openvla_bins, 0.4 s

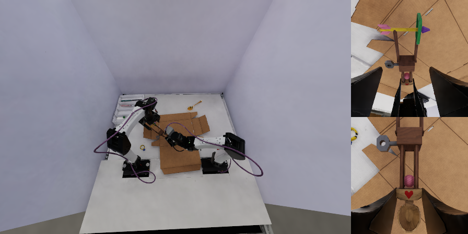R -47 173 897, -65 -14 75, 61 -69 40, 40. L -169 64 888, -5 43 90, 60 -71 37, 82. Camera 957, 1 -54 -84

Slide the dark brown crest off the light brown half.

128 128 128 128 127 128 0 129 128 128 128 128 128 228
